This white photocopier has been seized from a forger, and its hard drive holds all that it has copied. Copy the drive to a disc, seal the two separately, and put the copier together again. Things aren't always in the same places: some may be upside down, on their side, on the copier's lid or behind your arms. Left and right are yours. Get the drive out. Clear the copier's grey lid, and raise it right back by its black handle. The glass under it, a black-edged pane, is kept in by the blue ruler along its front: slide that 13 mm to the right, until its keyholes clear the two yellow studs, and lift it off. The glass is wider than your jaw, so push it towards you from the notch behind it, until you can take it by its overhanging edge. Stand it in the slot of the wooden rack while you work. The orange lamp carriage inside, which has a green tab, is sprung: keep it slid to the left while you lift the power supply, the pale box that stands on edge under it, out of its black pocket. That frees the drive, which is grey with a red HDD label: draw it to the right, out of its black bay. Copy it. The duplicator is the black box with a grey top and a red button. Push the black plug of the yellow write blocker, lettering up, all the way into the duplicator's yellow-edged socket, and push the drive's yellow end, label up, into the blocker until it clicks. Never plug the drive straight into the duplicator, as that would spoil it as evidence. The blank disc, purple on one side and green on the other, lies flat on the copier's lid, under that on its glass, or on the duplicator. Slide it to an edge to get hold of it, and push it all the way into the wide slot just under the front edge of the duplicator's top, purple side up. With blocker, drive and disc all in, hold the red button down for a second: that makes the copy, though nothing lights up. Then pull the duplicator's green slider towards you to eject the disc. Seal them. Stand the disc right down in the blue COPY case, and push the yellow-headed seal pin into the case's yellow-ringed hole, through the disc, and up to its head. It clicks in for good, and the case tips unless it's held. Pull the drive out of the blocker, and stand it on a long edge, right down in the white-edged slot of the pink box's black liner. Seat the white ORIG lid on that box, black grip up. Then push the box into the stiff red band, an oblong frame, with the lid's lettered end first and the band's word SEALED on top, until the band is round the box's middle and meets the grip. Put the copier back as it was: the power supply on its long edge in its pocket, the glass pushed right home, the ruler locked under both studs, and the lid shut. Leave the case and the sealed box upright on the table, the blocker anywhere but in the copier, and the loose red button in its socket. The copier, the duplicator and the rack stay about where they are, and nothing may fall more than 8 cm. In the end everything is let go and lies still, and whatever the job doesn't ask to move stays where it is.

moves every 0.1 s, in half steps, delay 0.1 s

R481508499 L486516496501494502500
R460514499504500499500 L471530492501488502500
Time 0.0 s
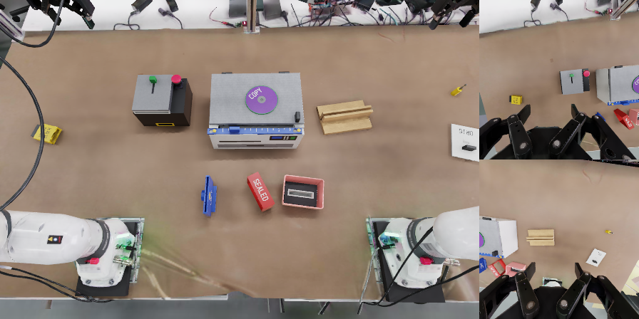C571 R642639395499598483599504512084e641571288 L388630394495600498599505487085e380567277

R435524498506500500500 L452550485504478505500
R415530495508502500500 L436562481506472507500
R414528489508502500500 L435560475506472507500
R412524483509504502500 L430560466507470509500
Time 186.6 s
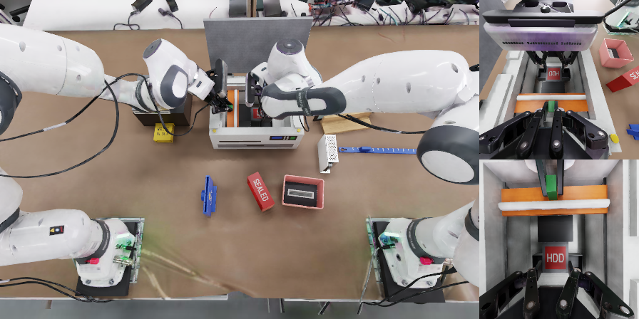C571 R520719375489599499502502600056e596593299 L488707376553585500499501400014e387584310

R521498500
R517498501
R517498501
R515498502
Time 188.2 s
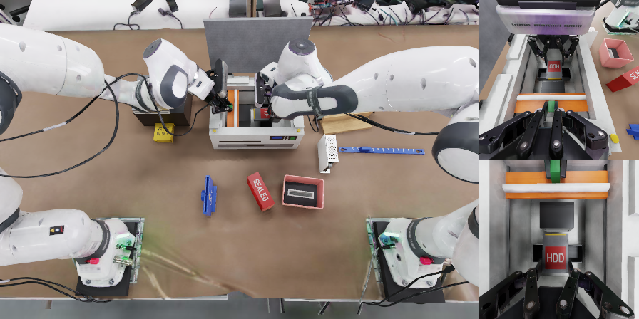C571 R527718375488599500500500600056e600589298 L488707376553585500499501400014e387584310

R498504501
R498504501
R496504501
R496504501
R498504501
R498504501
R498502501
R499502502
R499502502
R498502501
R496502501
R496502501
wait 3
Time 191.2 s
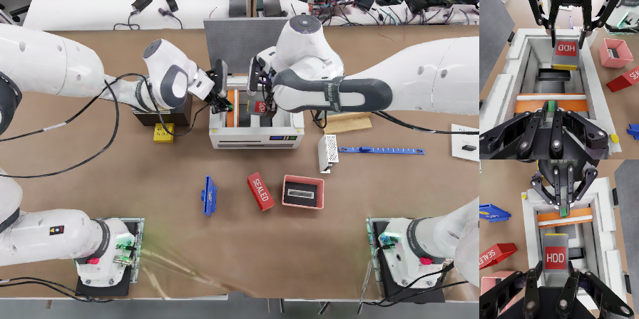C571 R520693365485599499515504599056e607579288 L488707376553585500499501400014e387584310

R510474424504526493490
R505476422505526495490
R502480420505528495490
R496482414505532495490
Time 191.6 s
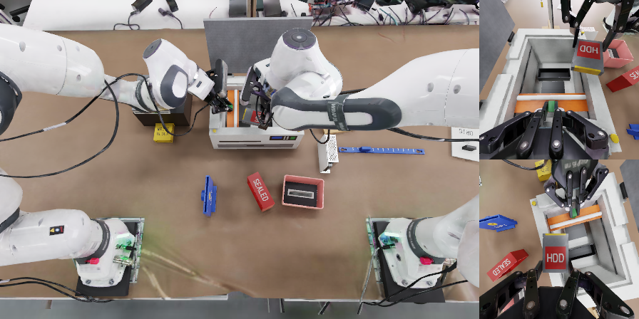C571 R517691353486599500528504596056e609576283 L488707376553585500499501400014e387584310

R503484429505526495490
R498486426505526496490
R497488424505530496490
R493490417505534496490
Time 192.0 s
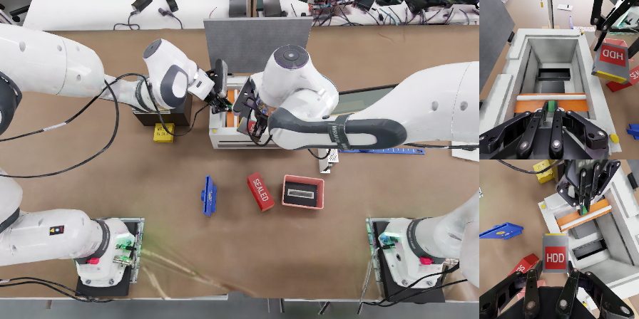C571 R512691342487599501541505591056e609575279 L488707376553585500499501400014e387584310

R499490432505526496490
R496492428507526496490
R494494429507528496490
R490498422507532496490
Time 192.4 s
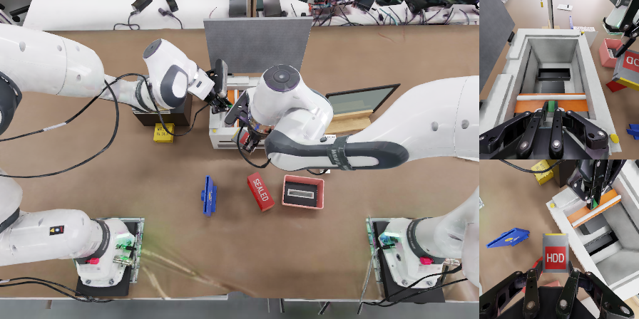C571 R507692331488599502553505584056e609574276 L488707376553585500499501400014e387584310

R496496435505526496490
R495500433505526496490
R495504433505528496490
R489508426507532496490
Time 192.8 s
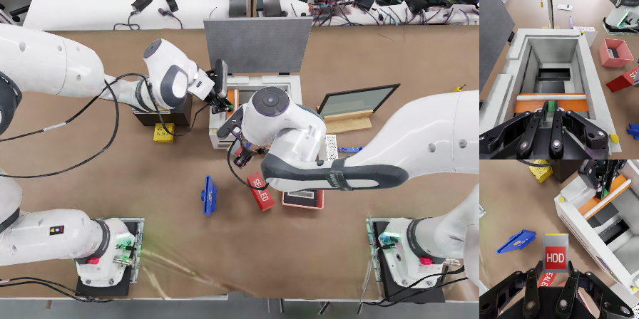C571 R503693320489599503565505576056e607574274 L488707376553585500499501400014e387584310

R494508441507524496490
R491514438508526498490
R487520439508528498490
R483528432507532496490
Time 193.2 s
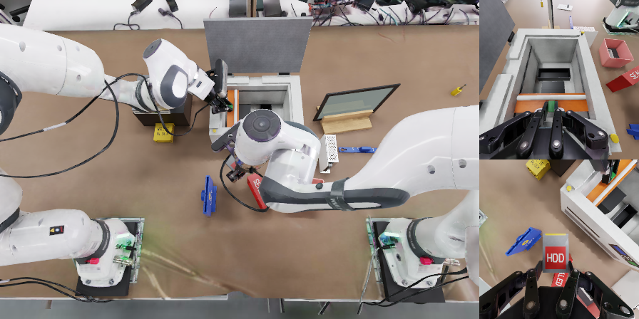C571 R500694308490599504574504567056e606574271 L488707376553585500499501400014e387584310

R487526446507524496490
R486530444507526496490
R482532445508528498490
R478536438510532497490
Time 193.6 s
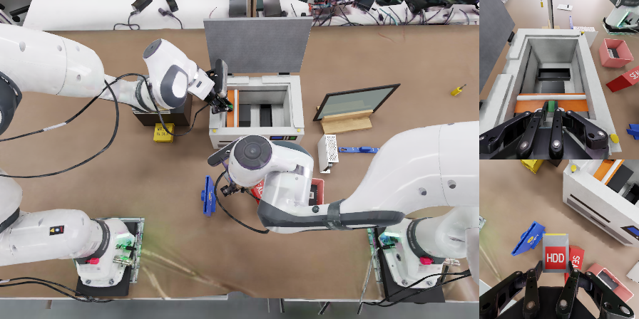C571 R497698297492600505583504556056e603575269 L488707376553585500499501400014e387584310

R482528451510526497490
R481532447510526497490
R481536447508528498490
R479542441508532500490
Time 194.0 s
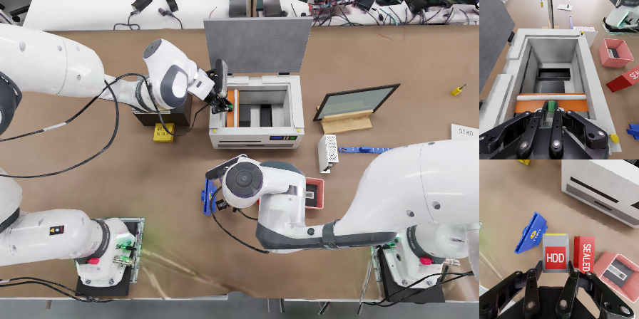C571 R495703287494600506590502544056e599577266 L488707376553585500499501400014e387584310

R483536455508526500490
R484540452510526499490
R488544451510528497490
R489550445510532497490
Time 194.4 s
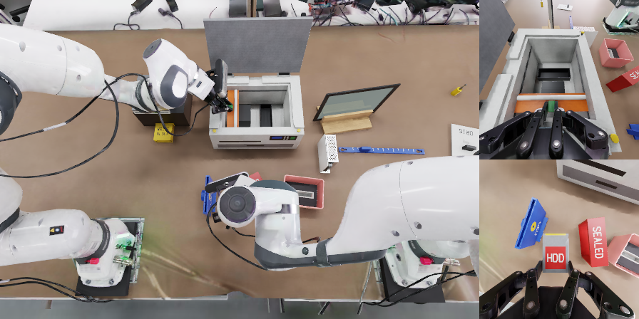C571 R493709277496600507595502531056e595580264 L488707376553585500499501400014e387584310

R489540462510524499490
R491544461510524499490
R493550462512526499490
R497546468512526499490
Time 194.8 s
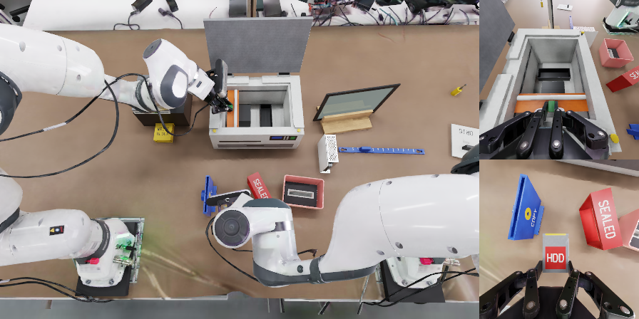C571 R492716267498600508598501518056e590583261 L488707376553585500499501400014e387584310

R498552465513526501490
R498554465513524501490
R498540480513518501490
R498540492511514501490
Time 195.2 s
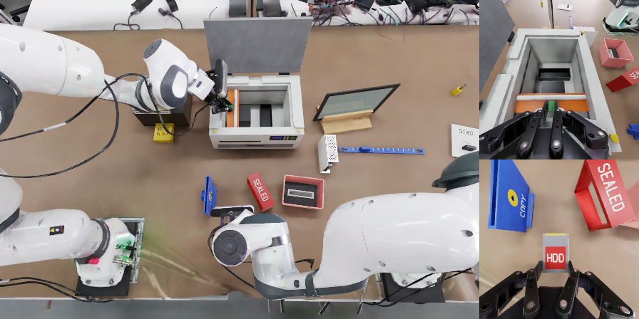C571 R493724259500600509600499505056e586586258 L488707376553585500499501400014e387584310

R495538504511510501490
R495528512511506501490
R496528514511504501490
R496526514511502501490
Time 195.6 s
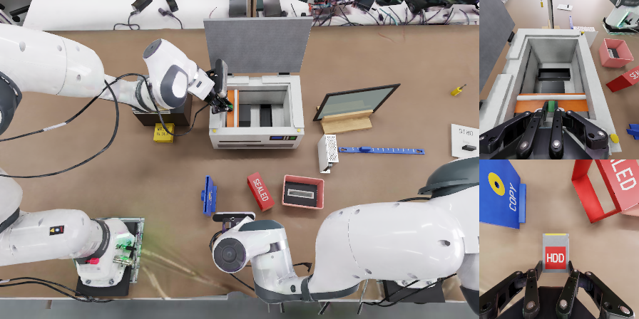C571 R493730257501600509600499500056e583589256 L488707376553585500499501400014e387584310

R496524514511502501490
R496522514511500501490
R496520514511500501490
R496516514509500502490
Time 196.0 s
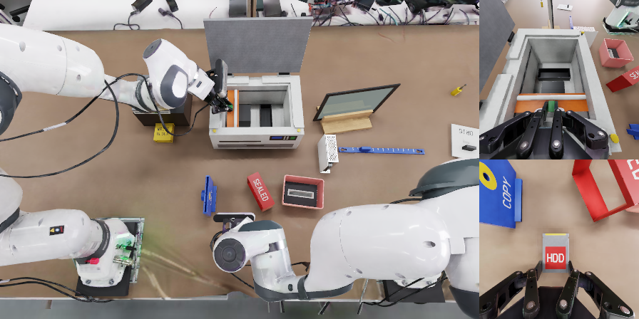C571 R493734257501600509600499500056e581591256 L488707376553585500499501400014e387584310

R496516514509500502490
R496516514509502502490
R496514516511502501490
R496510514511500501490
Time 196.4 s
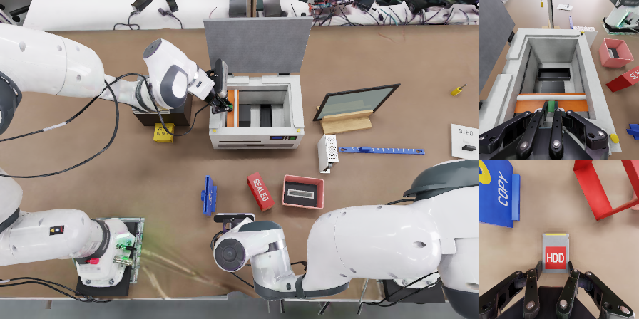C571 R493736257501600509600499500056e580593256 L488707376553585500499501400014e387584310

R498508515511500501490
R499508513509500502490
R499508513509500502490
R500508515509500502490
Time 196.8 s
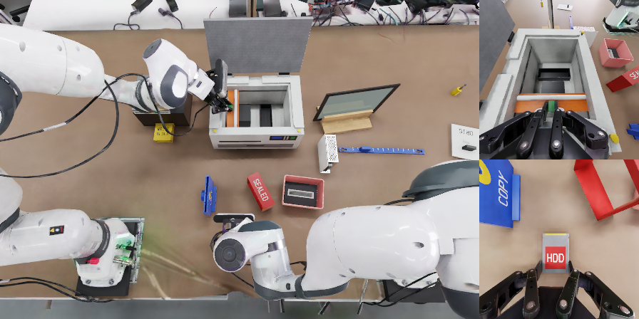C571 R492737257500600510600500500056e580593255 L488707376553585500499501400014e387584310

R502506514508500500490
R501506512508500500490
R502504508
R501502504
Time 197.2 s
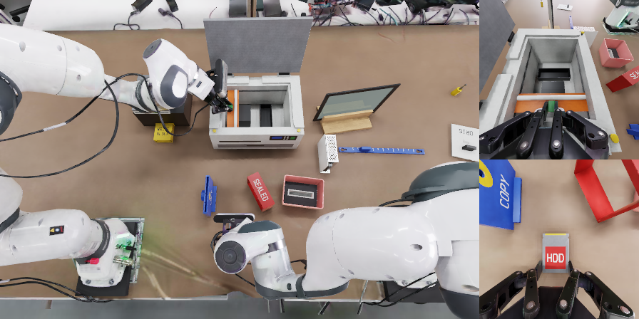C571 R492737258500599513600500500056e579593255 L488707376553585500499501400014e387584310

hold
hold
hold
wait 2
R501502502500500500526
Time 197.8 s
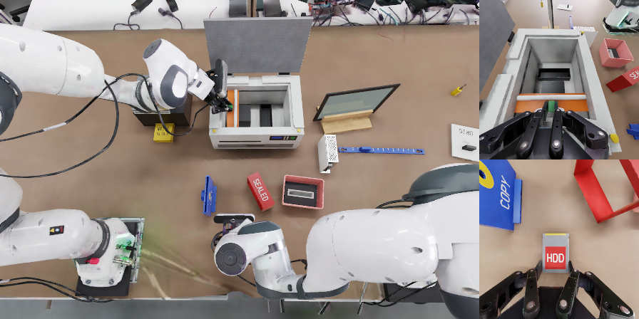C571 R492737258500599514600500500056e579593254 L488707376553585500499501400014e387584310

R501502502500500500526
R501502502500500500526
R501500502500500500520
R498496499500500500506
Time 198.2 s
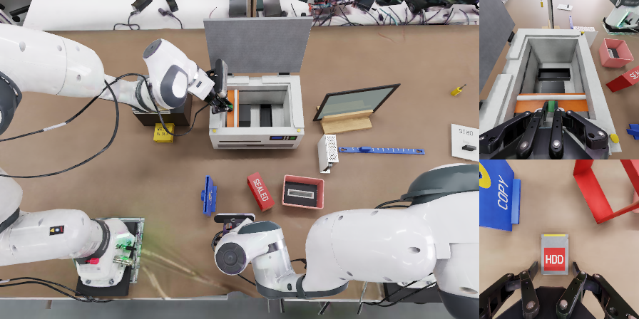C571 R493738259501599514600500500078e579594254 L488707376553585500499501400014e387584310

R496492495
R497492497
R501492496
R503494497
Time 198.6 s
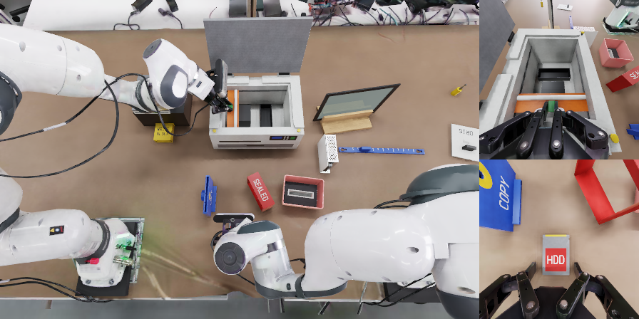C571 R492738259500599514600500500081e579594254 L488707376553585500499501400014e387584310

R505496496
R505496496
R505496496
R505496496
R504496499
R502494499
R502494499
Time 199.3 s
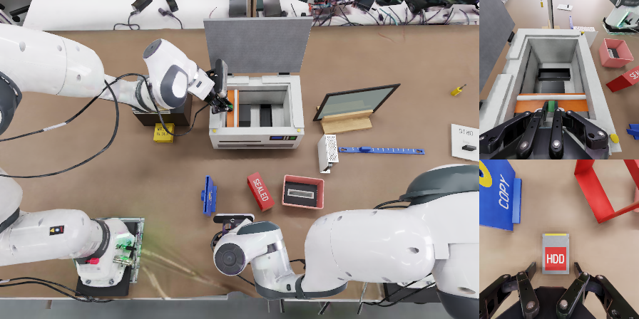C571 R492738258500599514600500500081e579594254 L488707376553585500499501400014e387584310

R502494499
R502496499
R502496499
hold
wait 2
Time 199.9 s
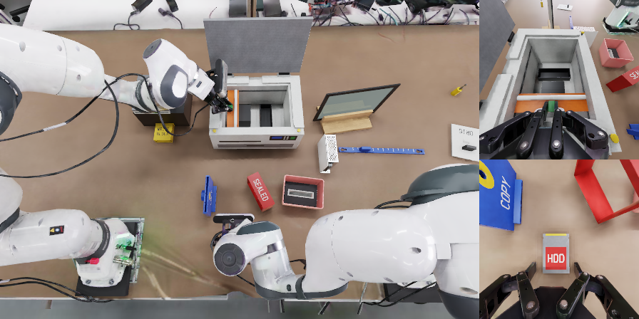C571 R492738258500599514600500500081e579594254 L488707376553585500499501400014e387584310

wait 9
R499478498
R500458494
R505436495
R509422495
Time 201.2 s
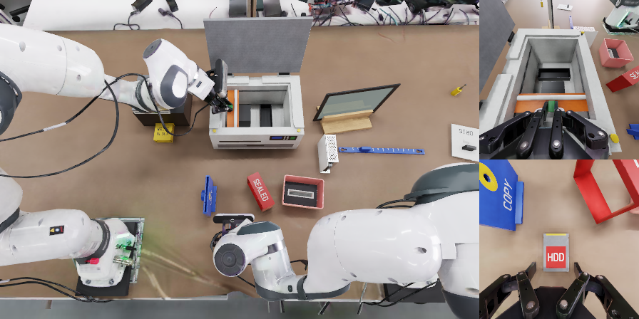C571 R492735258500599514600500500081e581592254 L488707376553585500499501400014e387584310

R529420506496500499500
R546426516493500498500
R571430538489500497500
R591430555486500496500
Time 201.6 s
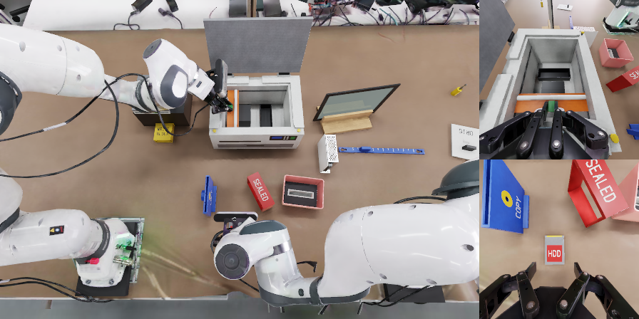C571 R495723259500599514600500499081e588585256 L488707376553585500499501400014e387584310

R593440565484500496500
R589446564482498497500
R578456555482498497500
R571466551485498498500
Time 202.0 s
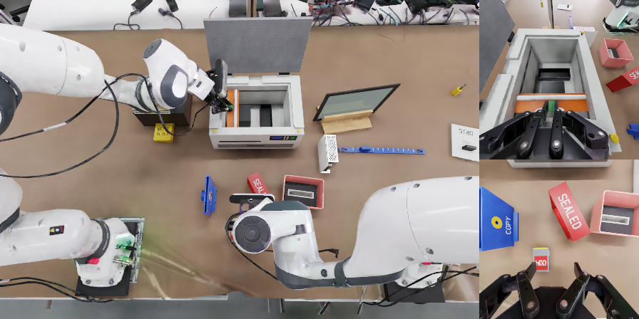C571 R507715270502599510600498498081e599577260 L488707376553585500499501400014e387584310

R567472552485498498500
R560478550485498500500
R560480556485498500500
R559480560487498499500
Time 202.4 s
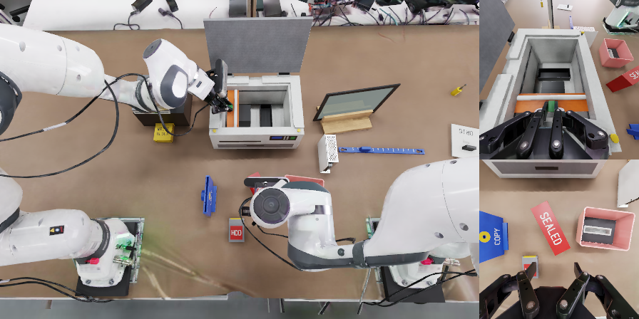C571 R518711279504600506600496498081e608572263 L488707376553585500499501400014e387584310

R557480561488498501500
R557480563488498501500
R558480565488498503500
R557482563488500503500
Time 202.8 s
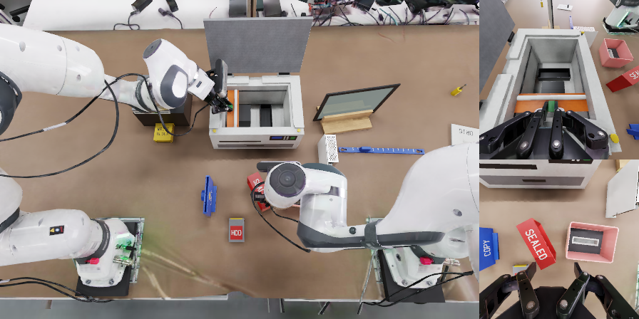C571 R528709289505600504600495498081e614570265 L488707376553585500499501400014e387584310

R557482563490500503488
R558484565490500503488
R558484565491498505488
R540486545491498505500
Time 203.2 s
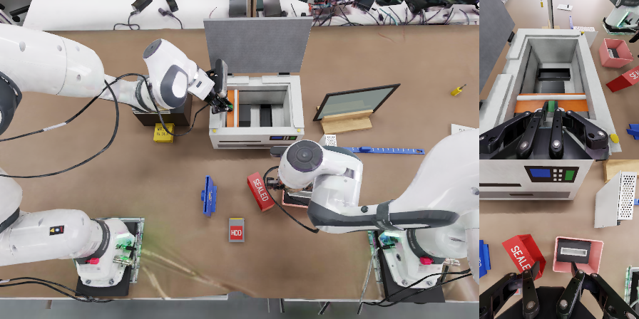C571 R537708299506600502600494497069e621568267 L488707376553585500499501400014e387584310

R540486545491498505500
R543486548491498507500
R552486558491498507500
R541486549493498506500
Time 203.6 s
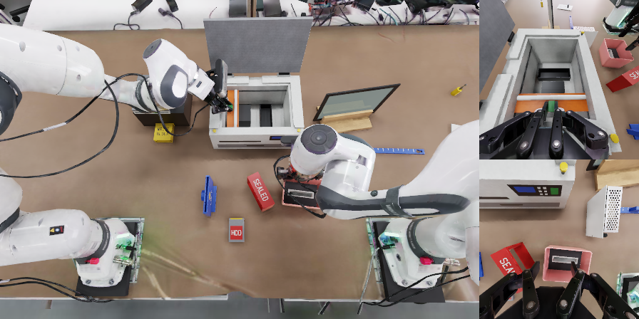C571 R546708306506600500600494498069e625567268 L488707376553585500499501400014e387584310

R543484550493500506500
R548484551496498507500
R556484559496498507500
R546484551496498507500
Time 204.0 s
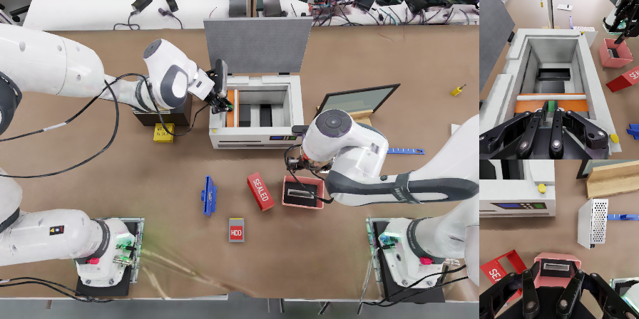C571 R554707314506600499600494497069e629567268 L488707376553585500499501400014e387584310

R549484555498498507500
R552482558500496506500
R556484559500496506500
R564482563502496508500
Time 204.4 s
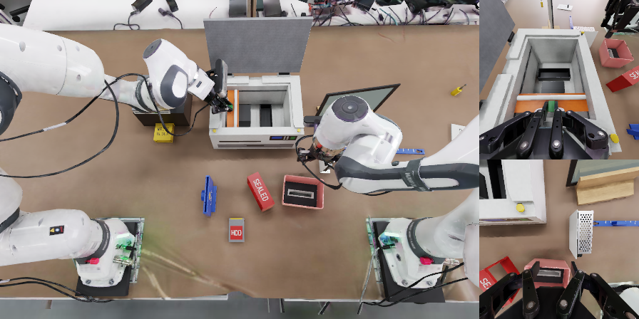C571 R563707320505600497600495496069e634566268 L488707376553585500499501400014e387584310

R563482561502496508500
R555482555502496508500
R544482546502494508500
R534482540504494507500
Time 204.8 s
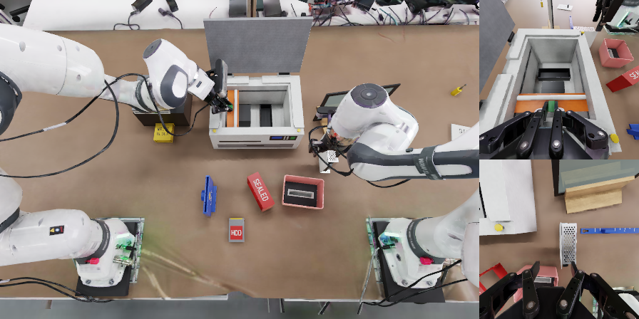C571 R572706327504600497600496496069e639566268 L488707376553585500499501400014e387584310

R529482535504494507500
R523484531504496507500
R516484529504496507500
R514486527504496507500
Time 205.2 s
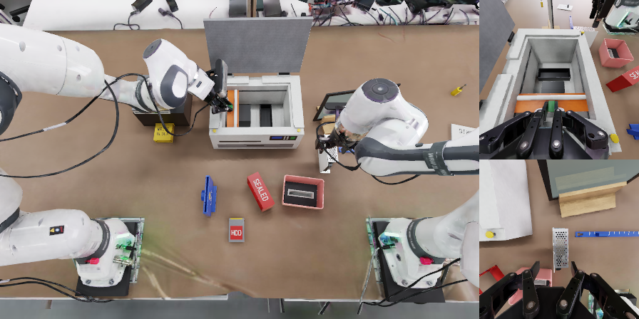C571 R577705330503600497600497496069e642566267 L488707376553585500499501400014e387584310

R512486528504494507500
R515486529504494507500
R517484531504496507500
R515484529504496505500
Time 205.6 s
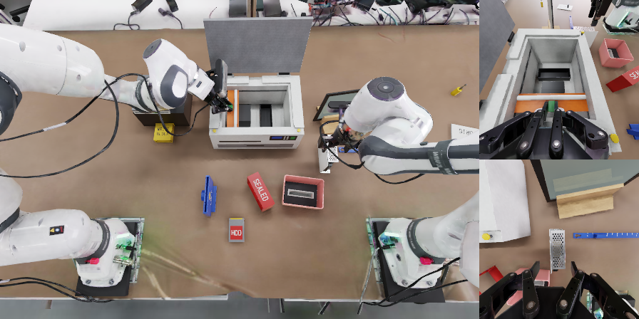C571 R579705331502600498600497496069e643566266 L488707376553585500499501400014e387584310

R507486525504496505500
R502486522504496505500
R500488521504496505500
R500488521504496505500
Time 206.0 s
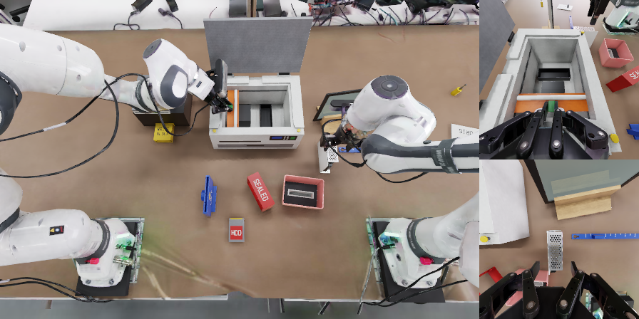C571 R581705331502600498600498496069e644566266 L488707376553585500499501400014e387584310

R500488521504496505500
R501488518503496503500
R502490514
R498494509
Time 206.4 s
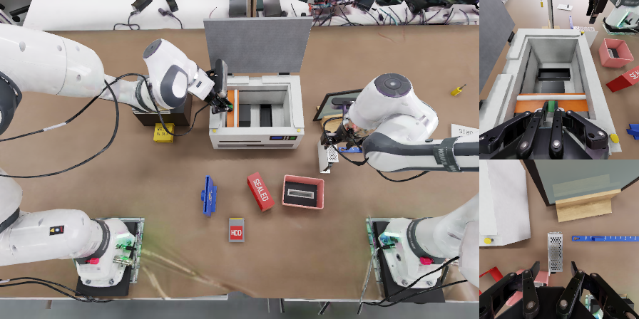C571 R581704333501600499600499497069e645566265 L488707376553585500499501400014e387584310

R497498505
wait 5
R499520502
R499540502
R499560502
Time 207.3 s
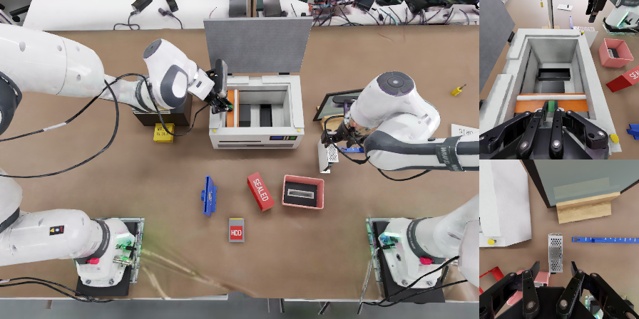C571 R581703334500600500600500498069e645566265 L488707376553585500499501400014e387584310

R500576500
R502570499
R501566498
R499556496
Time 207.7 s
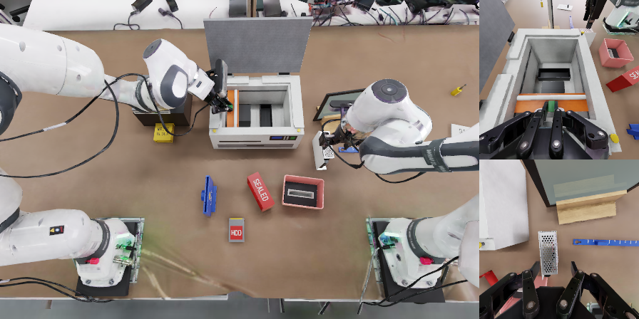C571 R581710335500600501600500499069e640566269 L488707376553585500499501400014e387584310

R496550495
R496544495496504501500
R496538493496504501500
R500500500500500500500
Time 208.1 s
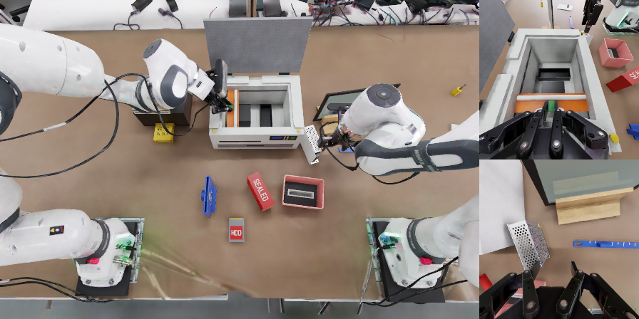C571 R581714335501600501600499500069e636567271 L488707376553585500499501400014e387584310

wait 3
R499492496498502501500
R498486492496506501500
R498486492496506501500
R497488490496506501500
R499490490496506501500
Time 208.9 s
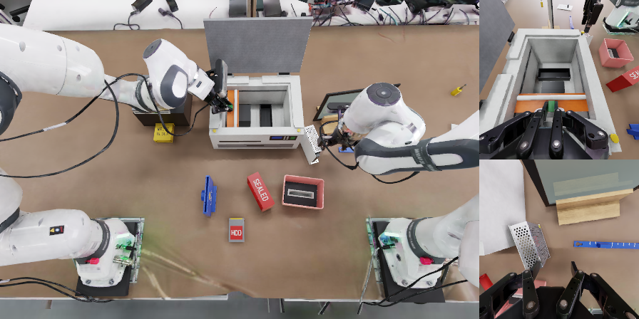C571 R581713336501600501600499500069e636567271 L488707376553585500499501400014e387584310

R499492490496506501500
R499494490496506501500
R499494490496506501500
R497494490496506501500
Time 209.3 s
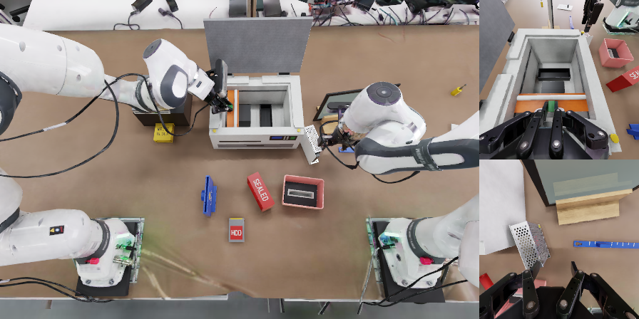C571 R581713336501600501600499500069e637566271 L488707376553585500499501400014e387584310

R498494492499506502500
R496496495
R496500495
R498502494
